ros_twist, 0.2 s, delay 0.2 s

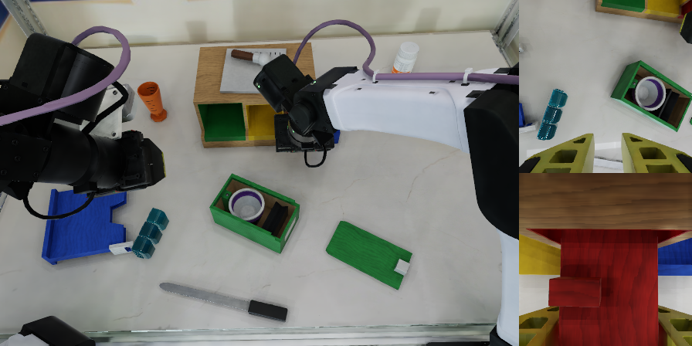R 399 -44 51, 48 -2 -88, 0 -100 2, 44. L 232 186 209, 44 -22 -87, 2 -97 26, 16. Camera -41 14 619, 54 4 -84, -1 -100 -5

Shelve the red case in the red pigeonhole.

right_twist: {linear: {x: 0.026, y: -0.003, z: 0.001}, angular: {x: 0.00, y: 0.00, z: 0.00}}
right_gripper: {position: 0.000}
left_twist: {linear: {x: 0.000, y: 0.000, z: 0.000}, angular: {x: 0.00, y: 0.00, z: 0.00}}
left_gripper: {position: 0.016}
